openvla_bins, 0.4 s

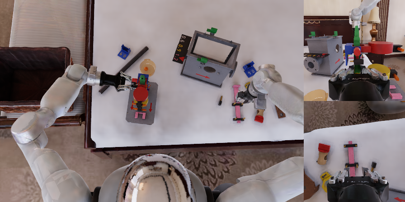R 424 5 1265, -1 27 96, -100 -9 1, 35. L -45 -71 1211, 98 16 14, -11 95 -30, 16. Camera 1278, 1 -31 -95

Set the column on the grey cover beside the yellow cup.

131 132 138 126 126 121 88 128 128 128 128 128 128 0
